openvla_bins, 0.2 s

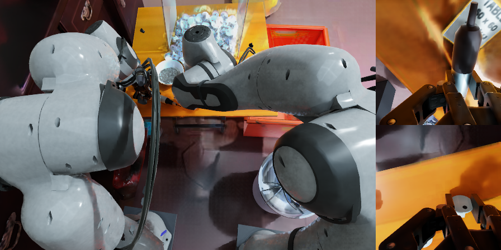R 48 -98 906, 7 39 92, -96 -22 17, 30. L -128 -116 928, 40 45 80, 43 -86 27, 26. Camera 1310, -7 -38 -92

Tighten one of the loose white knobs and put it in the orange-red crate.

131 121 112 123 125 143 1 121 119 105 109 117 95 0
